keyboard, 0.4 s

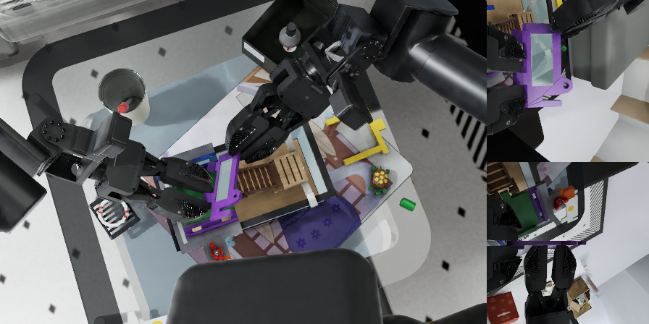R -5 909 216, -66 50 -57, -71 -66 25, 6. L -62 926 146, 86 46 -21, -11 -25 -96, 16. Camera 1174, 0 98 21, 100 0 0

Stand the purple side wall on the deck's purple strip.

R> a1 x6 L> z12
